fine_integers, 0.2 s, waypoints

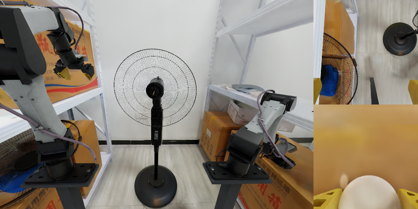R 184 -763 622, -3 -87 -49, -100 2 1, 56. L 275 361 1066, 47 1 -88, 1 -100 0, 94. Camera -308 -4 1127, 95 -3 -32, -3 -100 2
18390,-76292,62197,15580,-15845,8940,5625,27514,36065,106577,-30431,-110,-7572,9400

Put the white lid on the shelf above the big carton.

18874,-75287,62801,15769,-15800,8966,5074,27515,36063,106590,-30427,-103,-7582,9400
